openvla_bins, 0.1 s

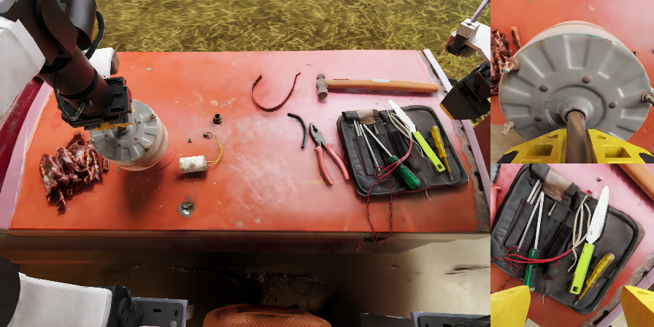R 377 -117 515, -17 21 96, 78 -56 26, 63. L -227 -75 516, -2 28 96, 98 -18 7, 13. Camera 613, -2 -42 -91

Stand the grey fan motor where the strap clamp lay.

128 128 128 128 128 128 171 128 128 128 128 128 128 0
